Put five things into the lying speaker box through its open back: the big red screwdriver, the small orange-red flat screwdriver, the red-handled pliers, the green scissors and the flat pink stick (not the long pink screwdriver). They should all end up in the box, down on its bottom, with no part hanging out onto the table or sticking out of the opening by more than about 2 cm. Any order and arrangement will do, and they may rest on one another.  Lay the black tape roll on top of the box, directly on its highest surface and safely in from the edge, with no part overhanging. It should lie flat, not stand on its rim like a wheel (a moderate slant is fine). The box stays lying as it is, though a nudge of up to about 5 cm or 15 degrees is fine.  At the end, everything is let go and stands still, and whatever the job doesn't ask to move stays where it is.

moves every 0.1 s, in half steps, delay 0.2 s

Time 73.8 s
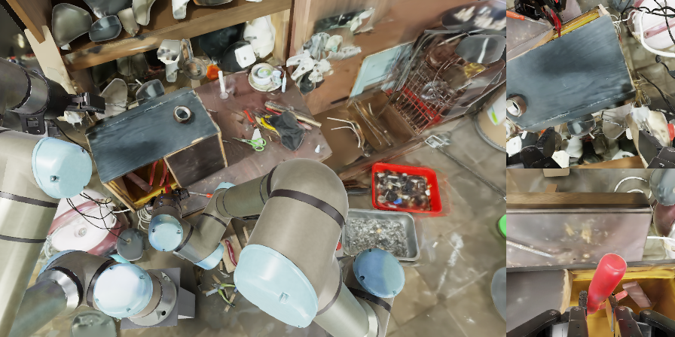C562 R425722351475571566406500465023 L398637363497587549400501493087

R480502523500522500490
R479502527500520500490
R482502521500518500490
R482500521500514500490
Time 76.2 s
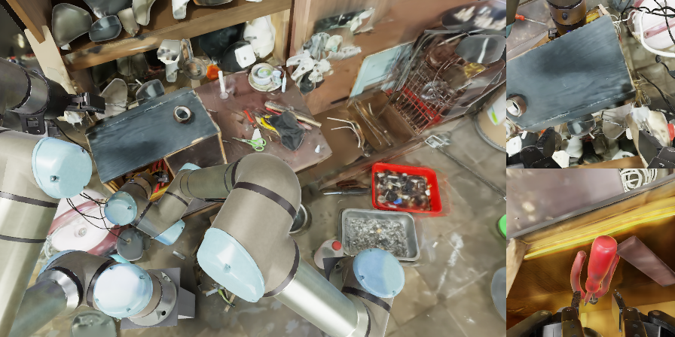C562 R411726371492570571401500489036 L398637363497587549400501493087

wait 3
R503490492
R505482485
R508474477
R506472479
R510474477
R512476478
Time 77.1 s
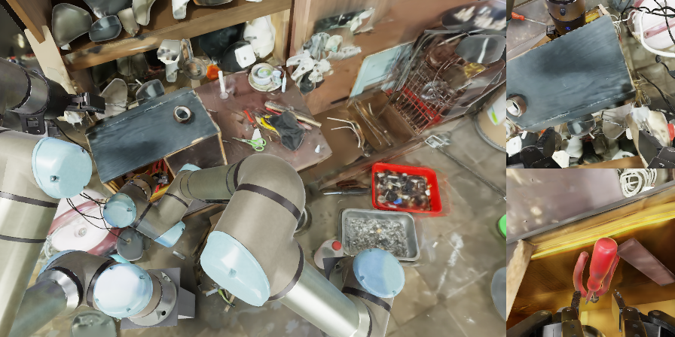C562 R412724368493570571401500489036 L398637363497587549400501493087

R512476476
R512476478
R512476476
R512478476
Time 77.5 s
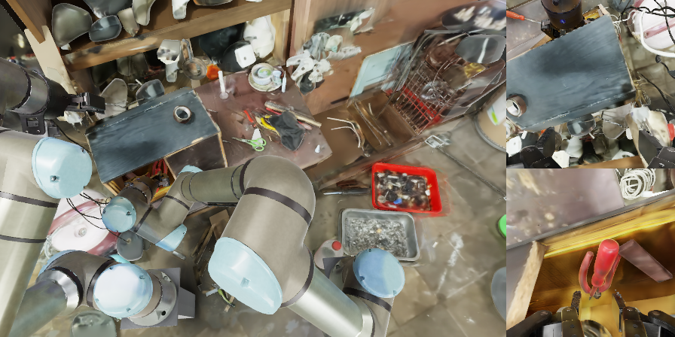C562 R414719364493570571401500489036 L398637363497587549400501493087

R513478474
R512478476
R512478476
R512478476
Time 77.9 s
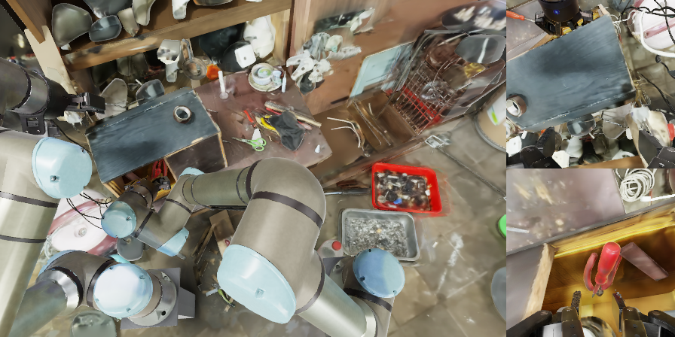C562 R416717360493570571401500489036 L398637363497587549400501493087

R512478476
R514478476
R512478476
R512478476
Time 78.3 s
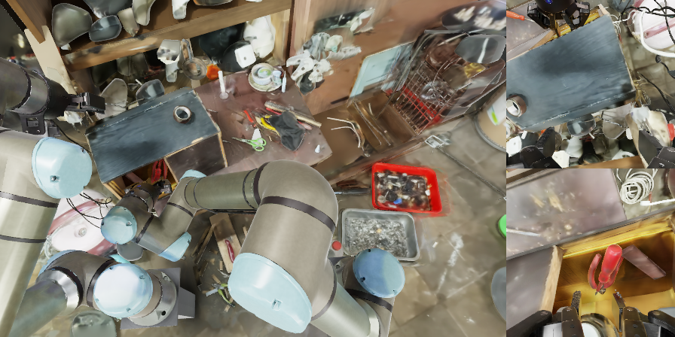C562 R418713356493570571401500489036 L398637363497587549400501493087

R512478476
R514478476
R514478476
R512478476
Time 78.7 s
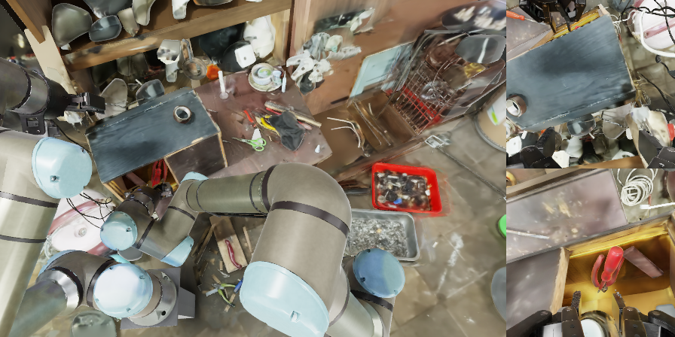C562 R421710351493570571401500489036 L398637363497587549400501493087

R512478476
R512478476
R509484485
R503492492
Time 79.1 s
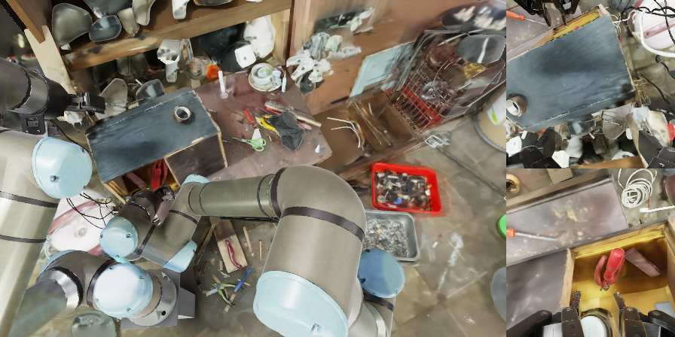C562 R423707347493570571401500489036 L398637363497587549400501493087

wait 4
R504500501498498500500
R511506506494492497500
R522516512489484496500
R532524516485474493500
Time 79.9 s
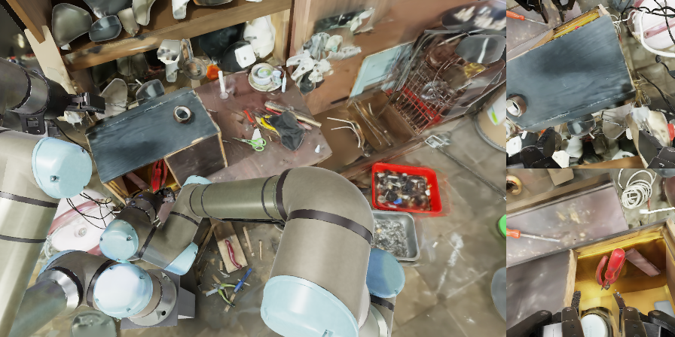C562 R424706346492571570401501488036 L398637363497587549400501493087

R538526515485466495500
R540522513487460496500
R541518509488456498500
R540510505492454499500
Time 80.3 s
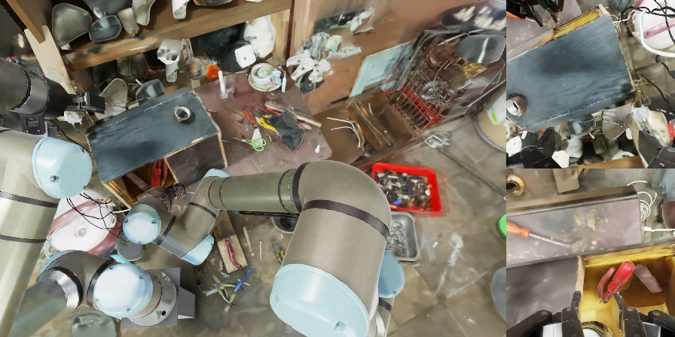C562 R431711349482578560405502469036 L398637363497587549400501493087

R536506500496456501500
R531498497500462502500
R523498496502470502500
R515496497502480502500
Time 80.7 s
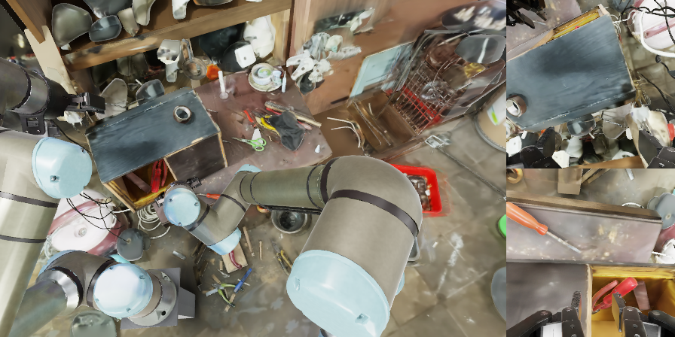C562 R437712349468580551416501446036 L398637363497587549400501493087

R506498499500490502500
hold
hold
hold
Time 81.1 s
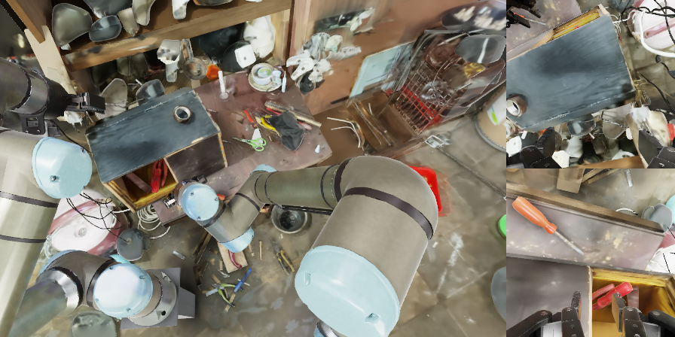C562 R439712348461579547423500437036 L398637363497587549400501493087

hold
R502502502
R509508506498494498500
R521520508497486493500
R534530512496476491500
R543536512494470491500
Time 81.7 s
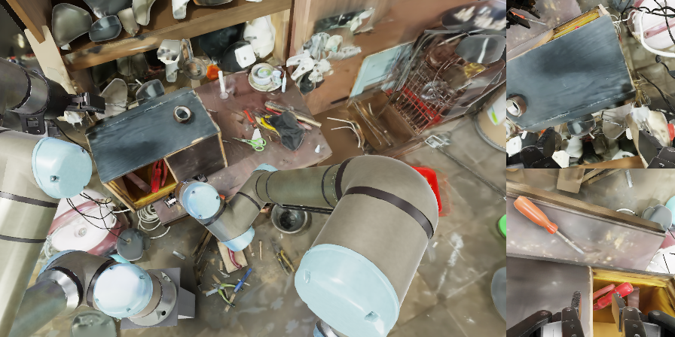C562 R440713349461580546424500435036 L398637363497587549400501493087

R547536512493464493500
R551536509493460495500
R552532505494458499500
R552526503497458504500
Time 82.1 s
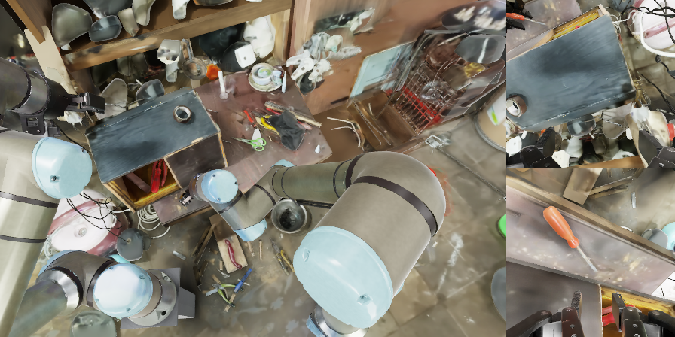C562 R449720351457584533441501419036 L398637363497587549400501493087

R549520499499460506500
R545512498503462509500
R537504497504464511500
R533500496506470513500
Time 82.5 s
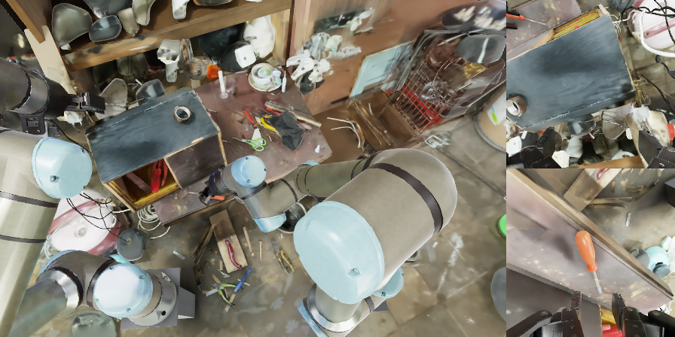C562 R457723352448583521461499408036 L398637363497587549400501493087

R525496496506476513500
R519496495504482511500
R511496498503488507500
R507500497502494502500
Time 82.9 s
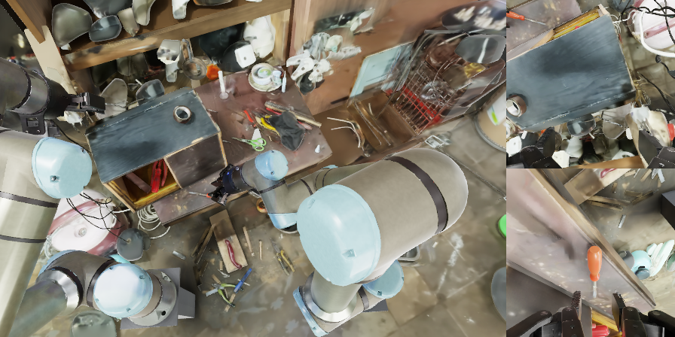C562 R463723351439578513478499402036 L398637363497587549400501493087

hold
hold
hold
hold
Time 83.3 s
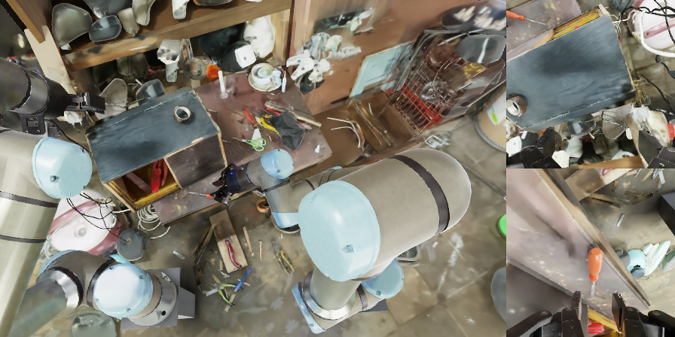C562 R464723351437577512482500402036 L398637363497587549400501493087

R500512500500502500500
R498524502
R498534502498504500500
R498526500
R500526500
R500528500500502500500
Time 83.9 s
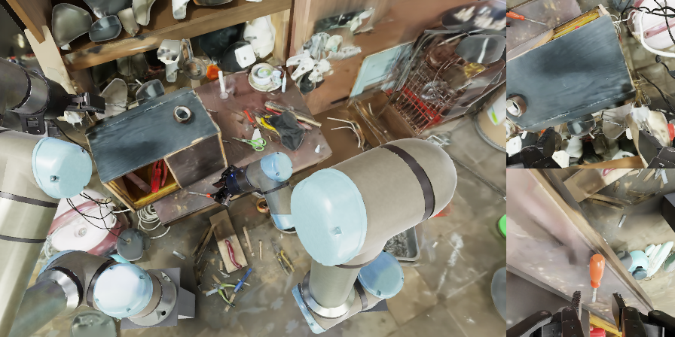C562 R463727351437577513480500402036 L398637363497587549400501493087

R500536500
R500526498
R498526498
R498526498
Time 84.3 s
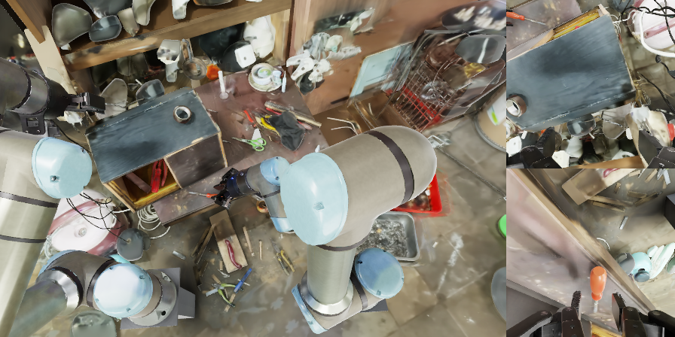C562 R463732351437577513479500402036 L398637363497587549400501493087

R500526500
R500520498
R500510500500500500464
R500506498500500500464
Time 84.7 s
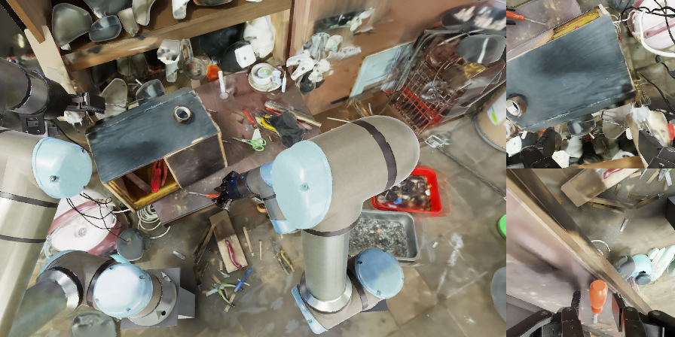C562 R463736351437577513479500402036 L398637363497587549400501493087

R500502500500500500465
R500502498500500500481
R500502500500500500481
R500502500498500500481
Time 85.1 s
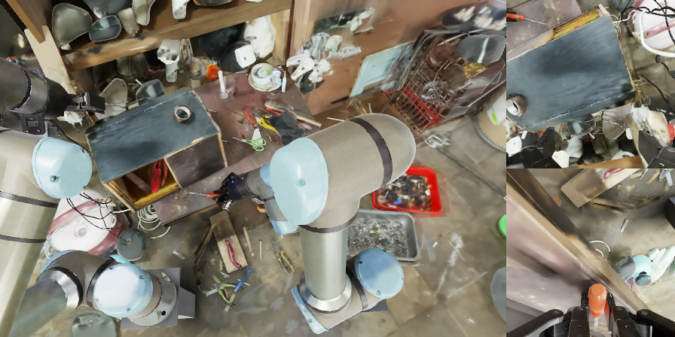C562 R463737351437577514479500402019 L398637363497587549400501493087

hold
hold
hold
hold
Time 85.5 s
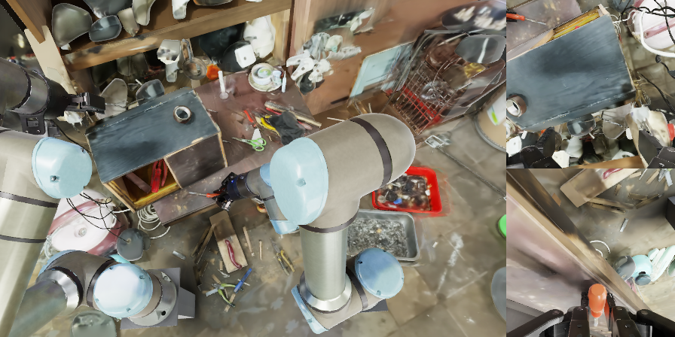C562 R463737351437577513479500402019 L398637363497587549400501493087

R500490498
R500478498
R500466500
R498466498
R499464496
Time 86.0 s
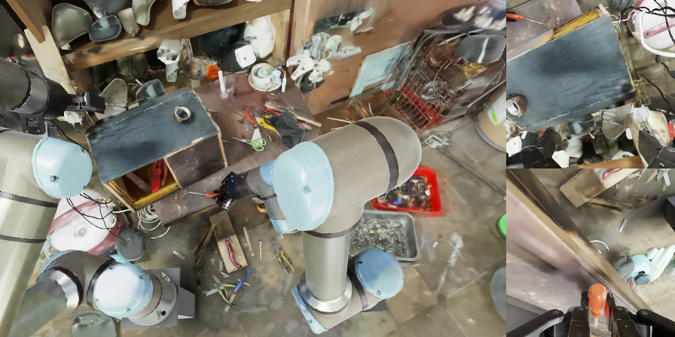C562 R463735351437577513479499402019 L398637363497587549400501493087

R499466494
R499466492
R497468491
R498468489
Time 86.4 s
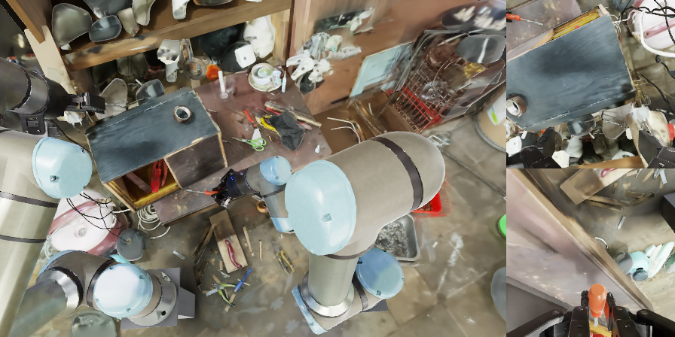C562 R463728350437577513479499402019 L398637363497587549400501493087

R499480494
R498490498
hold
hold
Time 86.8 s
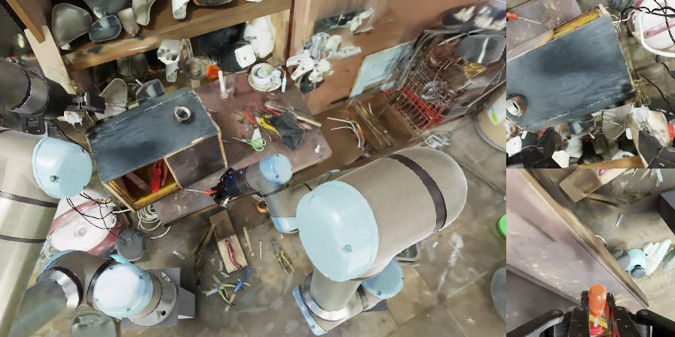C562 R463724349437577513479500402019 L398637363497587549400501493087

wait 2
R482498497
R436498482500498498490
R378496458
R336494430500496498490
R338494416
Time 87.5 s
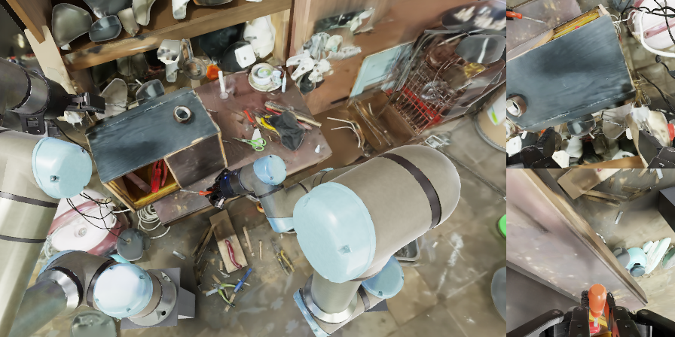C562 R453723346438577513480500402019 L398637363497587549400501493087

R381496428500496502490
R444498461
R486500489
hold
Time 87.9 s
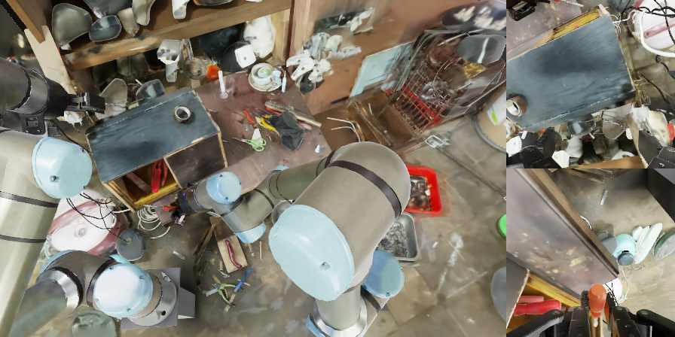C562 R430723333437577511482500402019 L398637363497587549400501493087

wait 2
R489500506500508500490
R479502513500514500490
R471502515500518500490
R476504512500514500490
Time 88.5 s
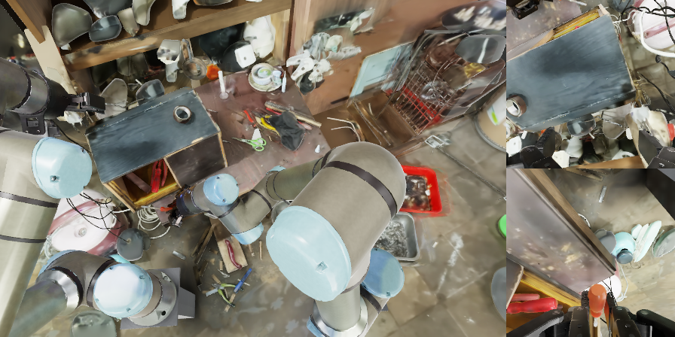C562 R429723334437577513480500402019 L398637363497587549400501493087

R474502511500514500490
R473504513500516500490
R471502515500518500490
R476504512500516500490
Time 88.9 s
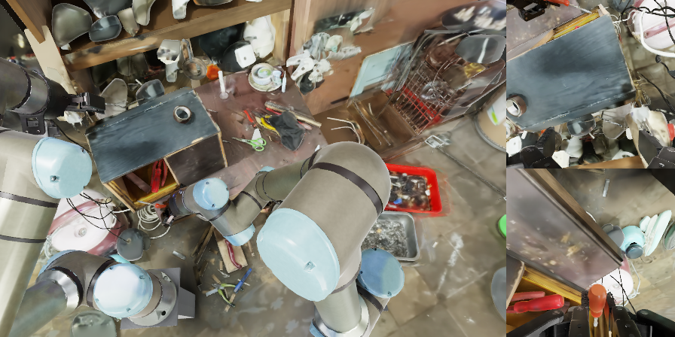C562 R424723337439577520469500405019 L398637363497587549400501493087

R476502512500514500490
R473504513500516500490
R471504515500516500490
R476504512500516500490
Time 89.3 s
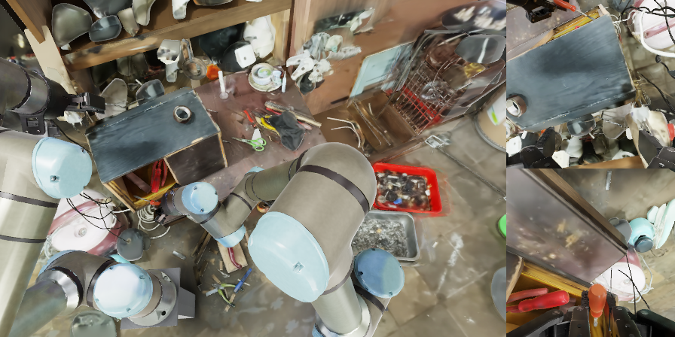C562 R419723339441577525461500408019 L398637363497587549400501493087

R477504512500514500490
R475504514500514500490
R472504517500514498490
R475504514500514498490
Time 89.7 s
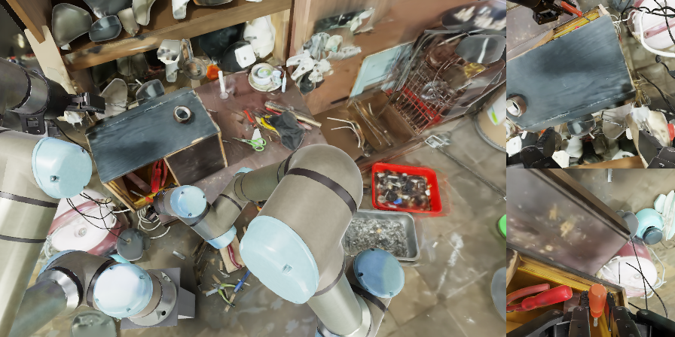C562 R415724341444577531452500412019 L398637363497587549400501493087

R479504516500512500490
R478504518500510500490
R478504522500508500490
R480504519500508500490
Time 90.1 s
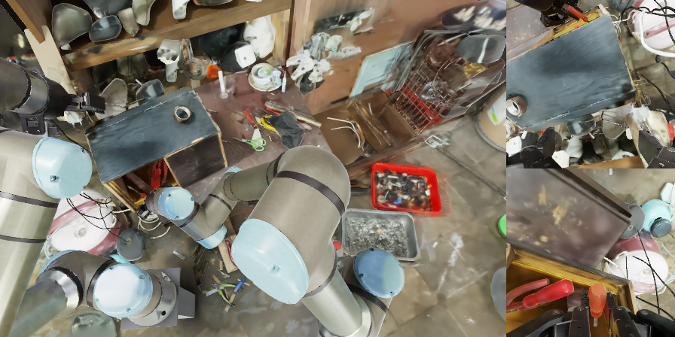C562 R410724344447577535445500417019 L398637363497587549400501493087

R482504519
R484504523
R483504527500502500490
R486504524
